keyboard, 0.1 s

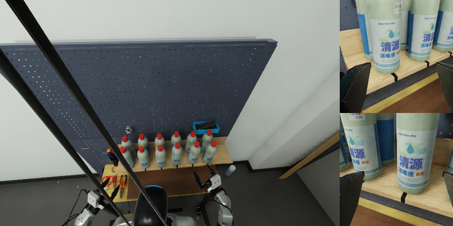R 179 732 279, -47 0 88, 88 2 47, 75. L -280 729 207, 47 0 88, 88 -1 -47, 62. Camera 1145, 1 72 70, 100 -1 0

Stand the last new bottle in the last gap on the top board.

R> r1
